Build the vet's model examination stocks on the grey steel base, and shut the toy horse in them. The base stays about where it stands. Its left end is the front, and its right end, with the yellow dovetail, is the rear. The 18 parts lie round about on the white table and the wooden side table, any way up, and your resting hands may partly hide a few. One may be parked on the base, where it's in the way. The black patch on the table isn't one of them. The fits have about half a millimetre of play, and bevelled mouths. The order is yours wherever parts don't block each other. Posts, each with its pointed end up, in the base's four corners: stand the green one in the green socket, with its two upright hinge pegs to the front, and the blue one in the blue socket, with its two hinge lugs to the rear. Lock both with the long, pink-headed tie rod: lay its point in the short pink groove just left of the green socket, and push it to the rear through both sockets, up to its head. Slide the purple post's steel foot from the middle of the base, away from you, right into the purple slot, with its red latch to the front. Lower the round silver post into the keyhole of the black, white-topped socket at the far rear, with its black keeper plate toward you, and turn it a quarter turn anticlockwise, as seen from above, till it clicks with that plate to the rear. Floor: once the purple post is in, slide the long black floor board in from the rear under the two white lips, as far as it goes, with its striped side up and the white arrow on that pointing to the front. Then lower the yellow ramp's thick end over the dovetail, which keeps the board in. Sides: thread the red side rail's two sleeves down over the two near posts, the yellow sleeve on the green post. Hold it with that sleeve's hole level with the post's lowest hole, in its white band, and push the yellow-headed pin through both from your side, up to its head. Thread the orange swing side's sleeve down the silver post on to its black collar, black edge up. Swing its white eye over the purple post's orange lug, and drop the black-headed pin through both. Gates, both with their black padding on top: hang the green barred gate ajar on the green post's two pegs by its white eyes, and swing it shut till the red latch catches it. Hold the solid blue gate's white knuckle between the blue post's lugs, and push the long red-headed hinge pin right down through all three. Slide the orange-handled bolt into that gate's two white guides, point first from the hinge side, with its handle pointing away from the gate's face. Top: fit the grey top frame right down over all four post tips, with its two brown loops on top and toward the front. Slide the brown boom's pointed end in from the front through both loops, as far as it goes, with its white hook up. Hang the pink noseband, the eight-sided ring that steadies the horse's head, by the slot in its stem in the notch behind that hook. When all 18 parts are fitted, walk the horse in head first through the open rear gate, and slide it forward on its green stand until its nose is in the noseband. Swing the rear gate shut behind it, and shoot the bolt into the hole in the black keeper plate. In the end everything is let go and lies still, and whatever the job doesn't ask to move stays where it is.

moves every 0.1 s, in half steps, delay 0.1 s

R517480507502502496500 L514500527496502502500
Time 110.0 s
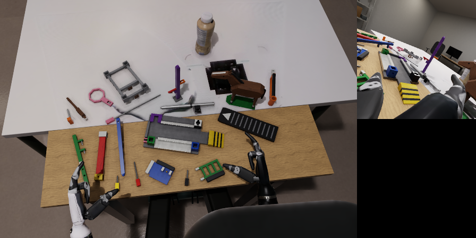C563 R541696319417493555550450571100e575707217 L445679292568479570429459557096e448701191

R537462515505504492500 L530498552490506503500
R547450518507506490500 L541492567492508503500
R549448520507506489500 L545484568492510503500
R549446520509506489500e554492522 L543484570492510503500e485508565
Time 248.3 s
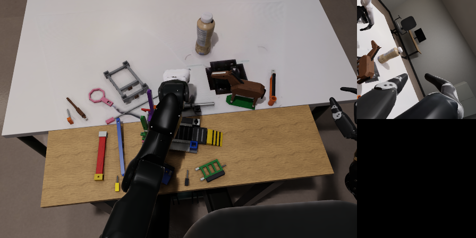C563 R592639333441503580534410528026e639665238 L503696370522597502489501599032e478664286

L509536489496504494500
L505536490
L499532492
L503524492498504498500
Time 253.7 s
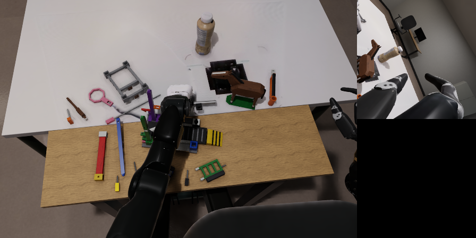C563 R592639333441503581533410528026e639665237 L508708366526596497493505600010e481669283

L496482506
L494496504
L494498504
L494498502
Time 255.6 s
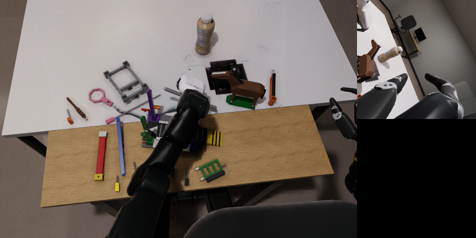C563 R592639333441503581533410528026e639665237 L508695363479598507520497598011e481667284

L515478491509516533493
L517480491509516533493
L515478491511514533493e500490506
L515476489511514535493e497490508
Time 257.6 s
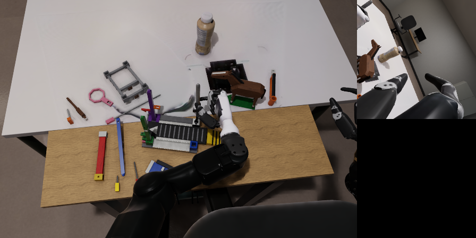C563 R592639333441503581533410528026e639665237 L514682350416526548549496587011e483673279

L507508485501502508493
L505506490
L504502496
L504500498
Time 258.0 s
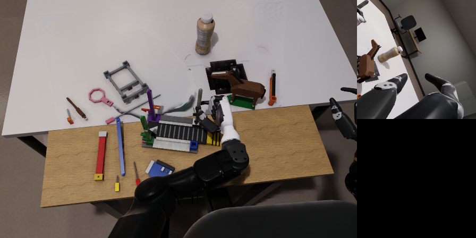C563 R592639333441503581533410528026e639665237 L514683348416523549550497587011e484675278

hold
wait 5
L496504498
L492508495
L490510495
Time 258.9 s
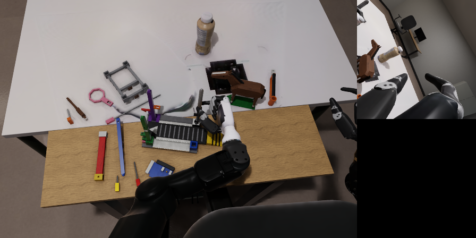C563 R592639333441503581533410528026e639665237 L515683348416523549550497587011e484675277

L494506498
L494504500
L496502500
hold
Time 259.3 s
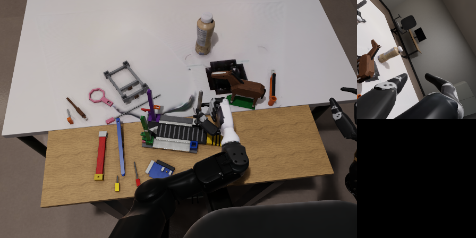C563 R592639333441503581533410528026e639665237 L514684347416523549550498587011e483676277

L496500502
L496500502
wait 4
L498500502502500502493
L498502502
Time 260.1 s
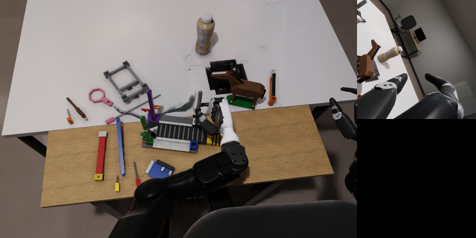C563 R592639333441503581533410528026e639665237 L514684347416522549550497587011e483676277

L500504502
L500506502
L500506500
L502506500e505514486
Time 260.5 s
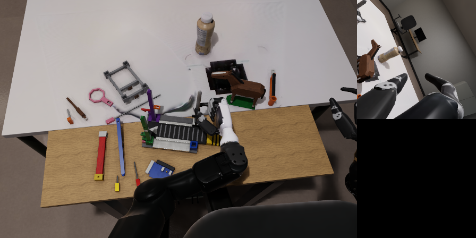C563 R592639333441503581533410528027e639665237 L513685348415522549549497587011e483676276

L502506500e505514486
L502514498
L506510498
L506508498
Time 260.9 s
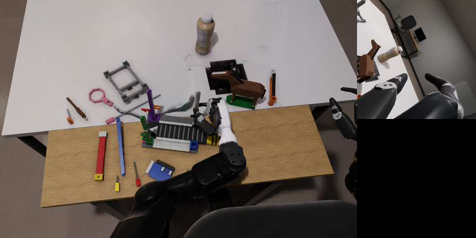C563 R592639333441503581533410528027e639665237 L513685348415521549549497587011e483678275

L504510498
L504514498
L504520498
L504524498
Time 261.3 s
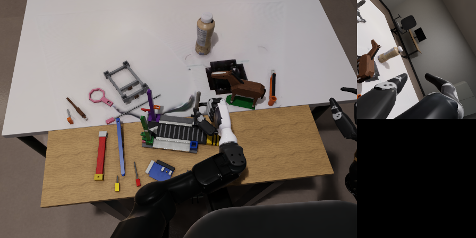C563 R592639333441503581533410528027e639665237 L513685348415520549549495587011e484678275

L500500500500500500493
L500500500
hold
L504504500
L506502498496502500493
L508502497492504499493
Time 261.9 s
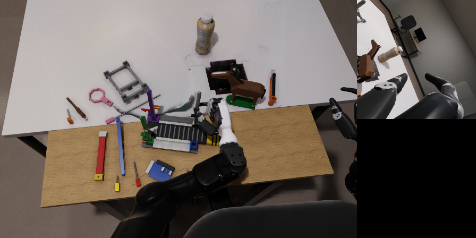C563 R592639333441503581533410528027e639665237 L513685348415520549550496587011e484678275

L504506496494504500493
L502510498
L500512500
L500514500
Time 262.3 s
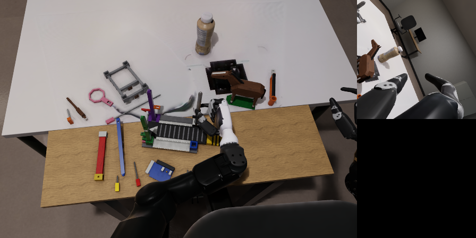C563 R592639333441503581533410528027e639665237 L514686348416522550551497586011e484678275

L500516500
L500516500
L500514500
L500512498
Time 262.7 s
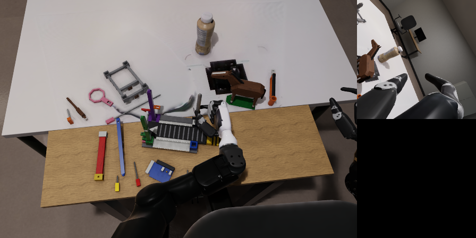C563 R592639333441503581533410528027e639665237 L514689348416522550551497586011e484679274

L500512498
L500512500
L500510500
L500506500
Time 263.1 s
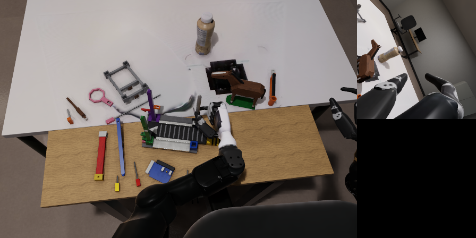C563 R592639333441503581533410528027e639665237 L514691348416522550551497586011e484679274

L500506500
L500506500
L500506500
L500504500
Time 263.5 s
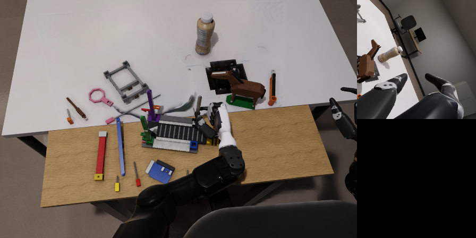C563 R592639333441503581533410528027e639665237 L514691348416521550551497586011e484679273

L500504500
L500504498
L500504498
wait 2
L500504500498500500526
L500504500498500500526
L500502500498500500516
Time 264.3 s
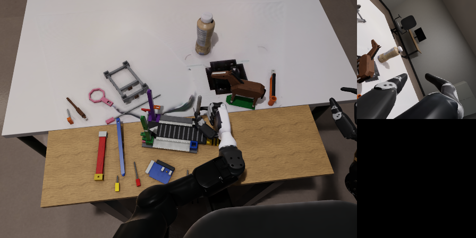C563 R592639333441503581533410528027e639665237 L513692348416522550550498586025e484679273

L502494500502500500505
L502496500
hold
L500496502
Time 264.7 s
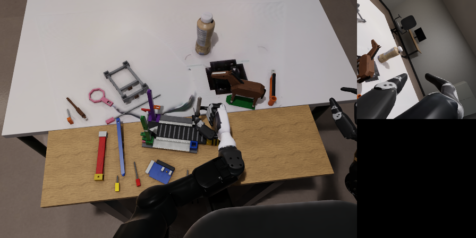C563 R592639333441503581533410528027e639665237 L513692348416522550550498586026e485679273

L510494495
L517492489
L523492488
L517494491
L513496493
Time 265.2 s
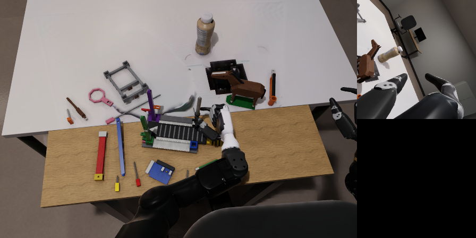C563 R592639333441503581533410528027e639665237 L516691346416522550551497586026e486679272

L513496493
L515496491
L517494491
L515494491
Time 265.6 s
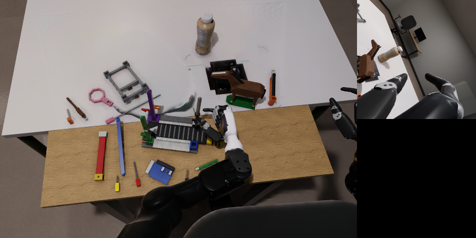C563 R592639333441503581533410528027e639665237 L519691345416522550550497586026e488679272

L510496495
L506498496
hold
hold
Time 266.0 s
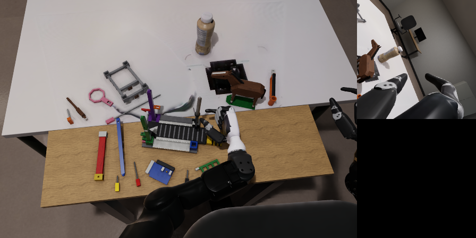C563 R592639333441503581533410528027e639665237 L520691344416522550551497586026e488679272

hold
L515460491506512494521
L527422482515524491521
L521400482517530487511
L505400482517530487500
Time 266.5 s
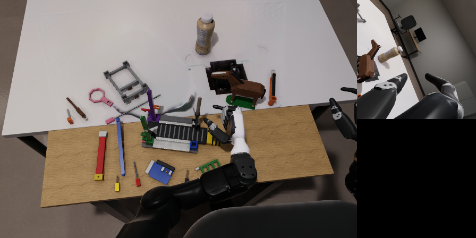C563 R592639333441503581533410528027e639665237 L525676340427522565563487576044e483678274

L491402491515530491500
L486408499510532495500
L477416516506534498500
L472422528502534502500
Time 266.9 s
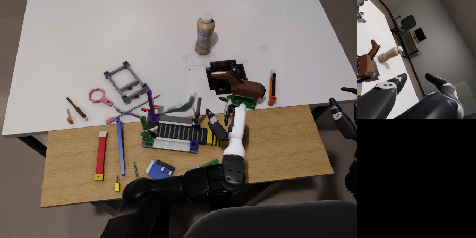C563 R592639333441503581533410528027e639665237 L524662340443522579577481561044e472674280

L461430539496530506500
L458434547492530505500e401406554
L453436540494530504500e394406542
L447438532496528500500
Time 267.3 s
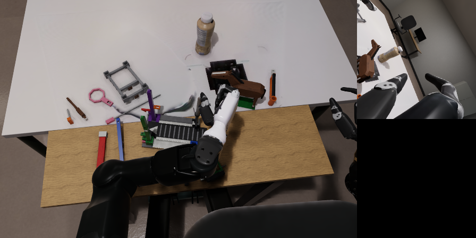C563 R592639333441503581533410528027e639665237 L519652346464528589590488541044e455663287

L453462512496530496500
L456484501496530494500e396454490
L457514483498530494500e394468474
L454528476502530496500
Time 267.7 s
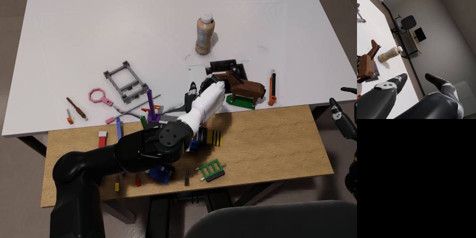C563 R592639333441503581533410528027e639665237 L513648346487531594597484518044e436655286

L460550467500530496500
L465568463498526496500
L476554474498516498500e448496470
L485560483496514498500e466496477
